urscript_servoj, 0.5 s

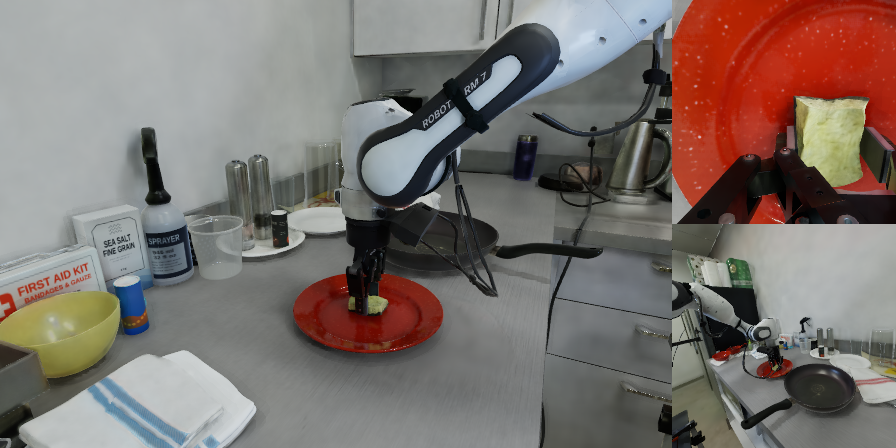R joints 14 39 -14 -95 11 133 -8, 686 23 21, 0 1 -100, -7 100 1, 47. Camera 422 594 387, 47 -82 -33, -87 -49 -2
servoj([0.2467, 0.6817, -0.2495, -1.6507, 0.1989, 2.3164, -0.1424])
rq_move(114)

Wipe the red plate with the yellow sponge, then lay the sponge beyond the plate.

servoj([0.2042, 0.6752, -0.2580, -1.6672, 0.1943, 2.3191, -0.1735])
rq_move(232)
